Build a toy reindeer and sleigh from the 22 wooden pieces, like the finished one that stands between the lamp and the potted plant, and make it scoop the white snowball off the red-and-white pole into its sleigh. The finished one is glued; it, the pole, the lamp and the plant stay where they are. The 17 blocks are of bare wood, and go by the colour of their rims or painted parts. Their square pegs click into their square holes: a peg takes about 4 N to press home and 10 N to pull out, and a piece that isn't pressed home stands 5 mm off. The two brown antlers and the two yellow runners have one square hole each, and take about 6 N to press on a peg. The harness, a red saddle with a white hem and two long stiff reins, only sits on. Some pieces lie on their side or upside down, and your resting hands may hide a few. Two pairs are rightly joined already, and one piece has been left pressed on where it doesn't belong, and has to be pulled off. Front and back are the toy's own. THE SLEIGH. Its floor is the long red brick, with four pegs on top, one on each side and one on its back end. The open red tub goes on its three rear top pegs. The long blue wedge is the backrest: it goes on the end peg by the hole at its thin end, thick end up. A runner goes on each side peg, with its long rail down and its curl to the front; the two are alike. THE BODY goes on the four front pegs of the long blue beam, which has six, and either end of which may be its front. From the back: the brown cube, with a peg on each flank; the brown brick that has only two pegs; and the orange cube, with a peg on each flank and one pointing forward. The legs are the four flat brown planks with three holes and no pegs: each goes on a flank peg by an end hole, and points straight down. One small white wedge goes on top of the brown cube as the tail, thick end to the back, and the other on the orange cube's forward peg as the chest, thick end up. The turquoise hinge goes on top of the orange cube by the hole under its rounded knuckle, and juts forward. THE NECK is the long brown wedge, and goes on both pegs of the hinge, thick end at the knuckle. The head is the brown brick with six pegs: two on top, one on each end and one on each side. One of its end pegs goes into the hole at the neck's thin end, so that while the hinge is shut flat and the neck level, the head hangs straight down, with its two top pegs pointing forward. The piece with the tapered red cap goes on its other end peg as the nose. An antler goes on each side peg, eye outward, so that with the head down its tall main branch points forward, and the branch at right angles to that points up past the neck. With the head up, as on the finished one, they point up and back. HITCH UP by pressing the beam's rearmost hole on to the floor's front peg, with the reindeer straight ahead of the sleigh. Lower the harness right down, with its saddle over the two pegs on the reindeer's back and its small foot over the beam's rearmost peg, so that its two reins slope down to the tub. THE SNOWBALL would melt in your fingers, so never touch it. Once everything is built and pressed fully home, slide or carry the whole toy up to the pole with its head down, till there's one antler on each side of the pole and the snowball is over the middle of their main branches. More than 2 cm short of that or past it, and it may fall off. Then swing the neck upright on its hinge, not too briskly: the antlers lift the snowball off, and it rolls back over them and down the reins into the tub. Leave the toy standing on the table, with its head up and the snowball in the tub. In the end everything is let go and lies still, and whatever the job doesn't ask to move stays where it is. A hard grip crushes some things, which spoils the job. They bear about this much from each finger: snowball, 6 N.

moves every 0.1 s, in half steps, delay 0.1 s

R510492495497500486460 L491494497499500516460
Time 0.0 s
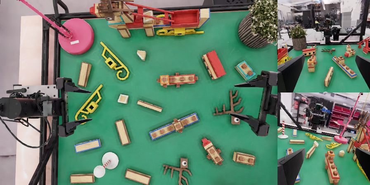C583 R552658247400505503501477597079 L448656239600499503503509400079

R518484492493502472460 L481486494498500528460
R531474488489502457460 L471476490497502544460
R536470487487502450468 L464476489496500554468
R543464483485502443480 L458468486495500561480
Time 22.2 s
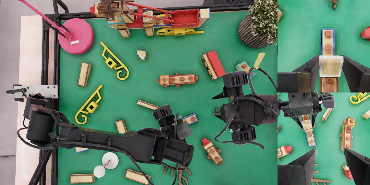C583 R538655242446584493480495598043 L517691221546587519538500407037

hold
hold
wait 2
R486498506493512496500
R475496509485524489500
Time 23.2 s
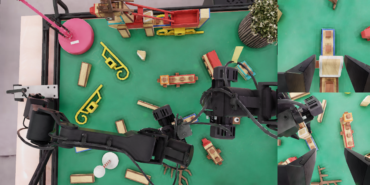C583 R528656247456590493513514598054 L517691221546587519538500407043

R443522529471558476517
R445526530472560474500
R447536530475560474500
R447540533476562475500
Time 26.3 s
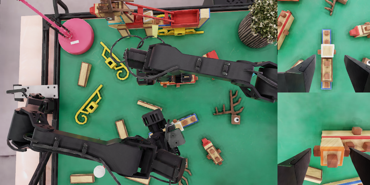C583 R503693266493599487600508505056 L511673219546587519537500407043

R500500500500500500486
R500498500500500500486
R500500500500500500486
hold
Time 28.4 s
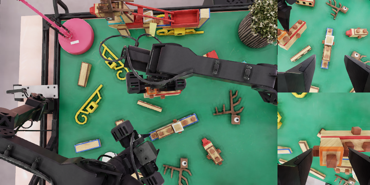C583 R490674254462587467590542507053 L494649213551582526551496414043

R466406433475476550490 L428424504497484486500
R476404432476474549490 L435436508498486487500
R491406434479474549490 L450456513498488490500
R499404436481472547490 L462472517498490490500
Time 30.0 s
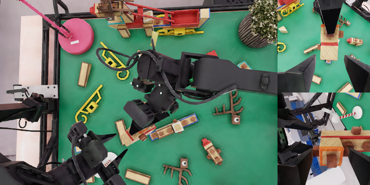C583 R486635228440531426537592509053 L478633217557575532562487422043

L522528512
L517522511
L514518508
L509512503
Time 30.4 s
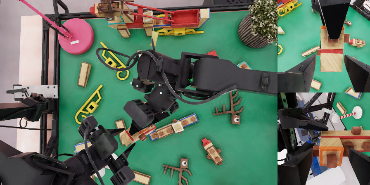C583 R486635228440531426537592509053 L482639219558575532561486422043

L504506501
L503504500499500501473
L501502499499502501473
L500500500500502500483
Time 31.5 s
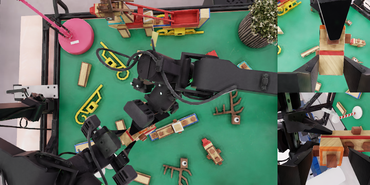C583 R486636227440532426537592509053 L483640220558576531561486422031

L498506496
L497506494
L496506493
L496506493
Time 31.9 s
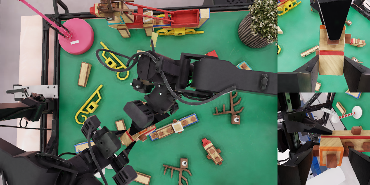C583 R486636227440532426537592509053 L483640219558575531561486422031

L494506492
L493508490
L490510490
L490510488
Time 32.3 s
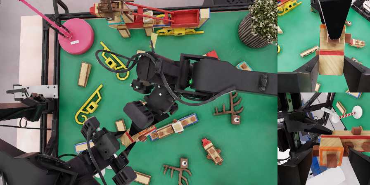C583 R486636227440532426537592509053 L482641219558575532561485422031

L488508486
L490504490
R500504497 L491502495
R500504500 L494502495
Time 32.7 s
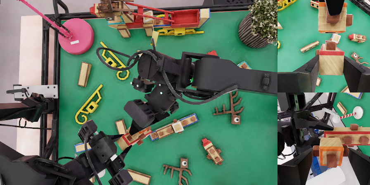C583 R486635228440531426537593509053 L479643216557576530561486422031

L494502497
L493502496
L491502495
L494500495
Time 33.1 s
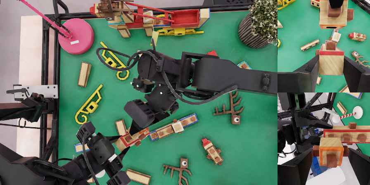C583 R486635228440531426537593509053 L478643215557577530561486422031

L496500499
hold
hold
hold
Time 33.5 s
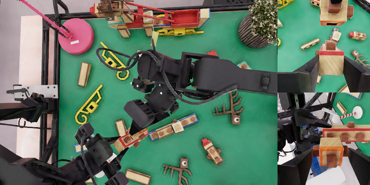C583 R486635228440531426537592509053 L477643214557576530561486422031

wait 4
R494514495497506486490 L478490491493506499490
R488526489493512472490 L457480485483512501490
R485542484490522458490 L430470479472522501490
R482548484488528451490 L413466476466526501490
R482556481488532445490 L399466474465530500490
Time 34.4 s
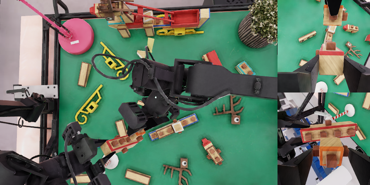C583 R484641225440541431556583500053 L467638211559579514553475419031

R484562479488534442490 L390466474465534500490
R489566479491538442490 L386472476465536500490
R492564479492542444490 L386476479465536500490
R498566479495544444490 L399484482469532498490
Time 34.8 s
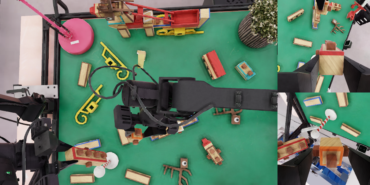C583 R482654221445560442581554478053 L444630207559578480534454418031

R502568480497544445490 L409488486473528500490
R506568481501548449490 L429492491479522499490
R508568486504550452490 L442494492483520498490
R514568485508552453490 L469498495493512499490
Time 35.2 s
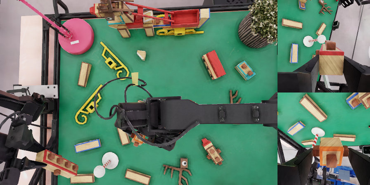C583 R483668217455579459584523451053 L426627205554572457520439423031

R516566485510552454490 L490500499
R519564488513554457490
R521564492516554463490
R521558495519550471490
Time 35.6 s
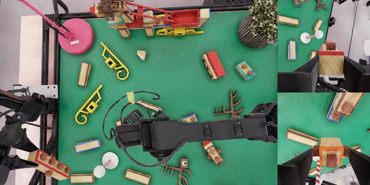C583 R487681214471594480565505424053 L423626205554570453516436424031

R520552496519544477490
R517546497515534484490
R514544499511526488490
R507526501507514493490
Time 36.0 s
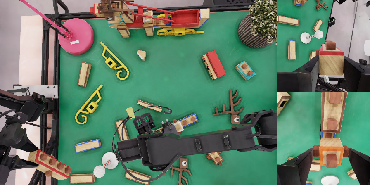C583 R491691213482598499543507410053 L423626205554570453516437424031

R501508501
hold
hold
hold
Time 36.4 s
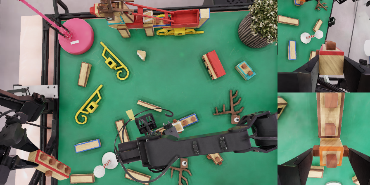C583 R492693213485599502539508408053 L423626205554570453516437424031

hold
R503502503
R504504504500498503490
R504504504
R502502504
hold
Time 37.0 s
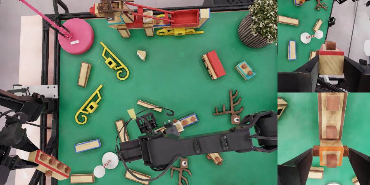C583 R492694213484599502540508409053 L423626205554570453516437424031

R501502501
hold
R500504500
R500504500
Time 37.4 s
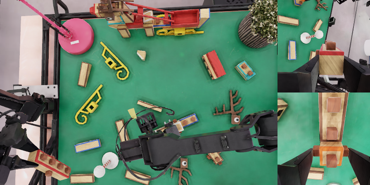C583 R493694214484599502540508409053 L423626205554570453515437424031

R500504500
R501508501
R500506500
R500508500
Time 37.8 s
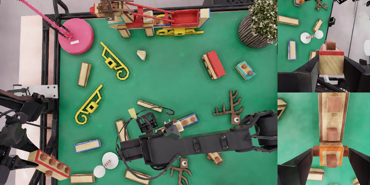C583 R493695214483599502540508409053 L423626205554570453515437424031

R501510501
R501512499
R501514501
R500500500
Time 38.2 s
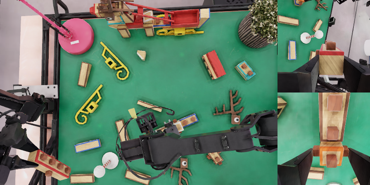C583 R492695213482598501540509409053 L423626205554570453515437424031

R500500500500500500490
R501502501
hold
R500500500
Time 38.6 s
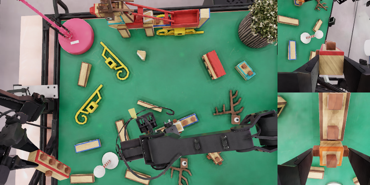C583 R492695213482598501540509409053 L423626205554570453515437424031

R499494499500500500490
R500494500
hold
hold
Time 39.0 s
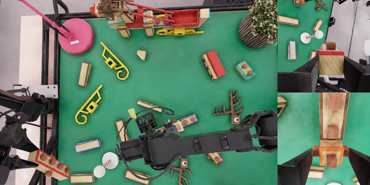C583 R492694213482598501540509409053 L423626205554570453515437424031

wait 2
R500502500
R500506500500502497490
R500506500
R500506500
R500506500
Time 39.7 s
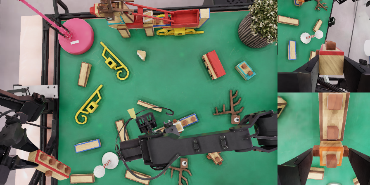C583 R492695213483598502540508409053 L423626205554570453515437424031

R504508501
R504506501
R504506501
R506504503
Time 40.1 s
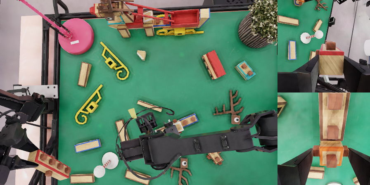C583 R492695213482598501540509409053 L423626205554570453515437424031

R507504501
R506506503
R506506503
R501504501
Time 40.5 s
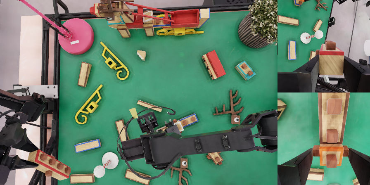C583 R493695214482598501540508409053 L423626205554570453515437424031

hold
R496500499
R496500499
R499502499
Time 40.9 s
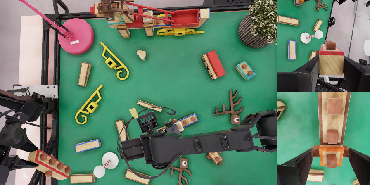C583 R493696214483598502540508409053 L423626205554570453515437424031

R499504499
R497506500
R497504500
R500506500
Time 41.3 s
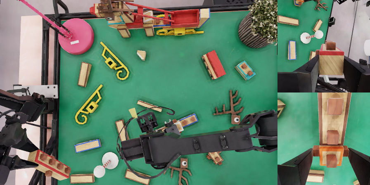C583 R493696214483599502540508409053 L423626205554570453515437424031

R501508501
R501510501
R501512501
R503514500
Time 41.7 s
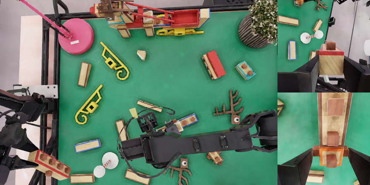C583 R493697214482598501540508409053 L423626205554570453515437424031

R503514500501500499490
R503514500
R504514501501500496490
R500500500500500500490
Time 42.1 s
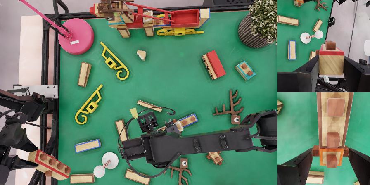C583 R493697214482598501540509409053 L423626205554570453515437424031

R500500500
R503506503
R501506501
R500500500
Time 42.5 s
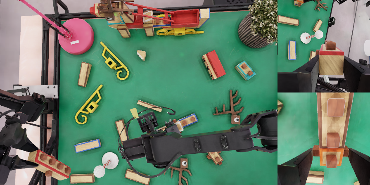C583 R493697214481598501540509409053 L423626205554570453515437424031

R500496500
hold
hold
hold
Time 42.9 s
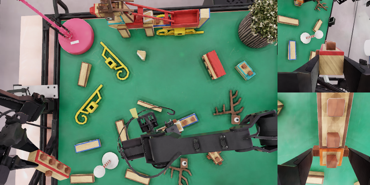C583 R493697214482598502540509409053 L423626205554570453515437424031

hold
hold
R497500500500500500514
R500500500500500500514
R500500500500500500511
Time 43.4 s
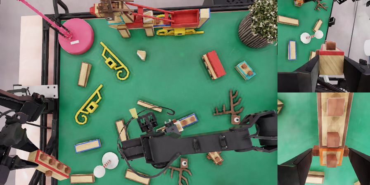C583 R492697214482598502540509409059 L423626205554570453515437424031

hold
hold
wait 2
R504472504
R510444507
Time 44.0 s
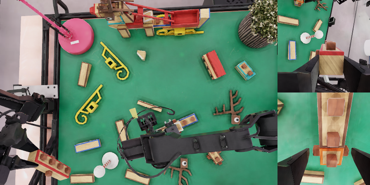C583 R492697214482598502540509409065 L423626205554570453515437424031

R527420533507482507483
R543414556513466509483
R561418576519454509490
R572424581522452509500
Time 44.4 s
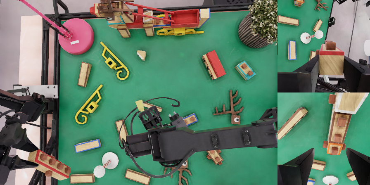C583 R499682222478597504552515416050 L423626205554570453515437424031

R586436580526450508500
R593444579527446506500
R603458577528446505500
R610468572528446502500
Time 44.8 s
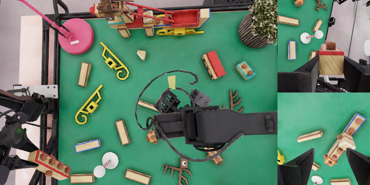C583 R516668238470595510577530444049 L423626205554570453515437424031

R617482568530446500500
R621492564531446499500
R624510558534444496500
R624520552535444494500
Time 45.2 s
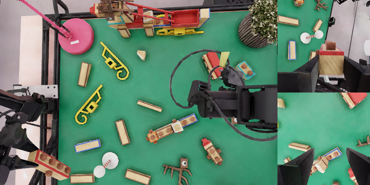C583 R539664251465592516591538483049 L423626205554570453515437424031

R623538546536446490500
R620550544538446489500
R610568537538446486500
R603580533538448483500
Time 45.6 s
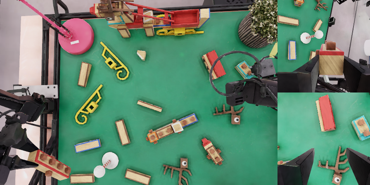C583 R563672261463590524591531528049 L423626205554570453515437424031

R583580528533456482500
R567578524529462483500
R542568520519472488500
R525560517514482491500
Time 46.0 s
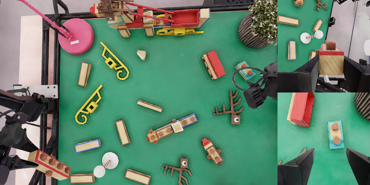C583 R579687266464588531580512559049 L423626205554570453515437424031

R509530511508492497500
R503510503
hold
hold
